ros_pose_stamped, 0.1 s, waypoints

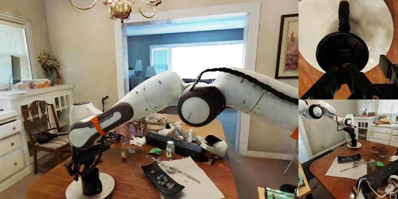R 816 79 108, 14 -1 -99, 14 99 1, 44. Camera 223 552 592, 45 -87 -19, -89 -46 -1
pose: {position: {x: 0.8163, y: 0.0793, z: 0.1083}, orientation: {x: 0.072, y: 0.995, z: 0.000, w: 0.069}}
gripper: {position: 0.0443}

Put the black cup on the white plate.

pose: {position: {x: 0.8084, y: 0.0772, z: 0.1681}, orientation: {x: 0.073, y: 0.996, z: -0.005, w: 0.058}}
gripper: {position: 0.0446}
